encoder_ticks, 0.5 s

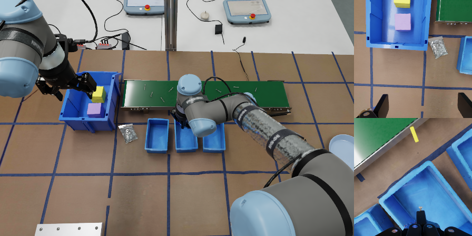R joints 108 -71 105 -126 -90 55, 504 -72 8, 0 0 -100, -59 -81 0, 1. L joints -87 -85 -89 -96 91 0, 461 277 306, 1 -1 -100, 6 -100 1, 88. Camera 77 -17 915, 46 -3 -89, -1 -100 2
3275,1242,3240,616,1027,2675,1,1062,1083,1037,956,3079,2052,88

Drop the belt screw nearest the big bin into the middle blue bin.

3266,1219,3287,593,1028,2643,0,1062,1083,1037,956,3079,2052,88
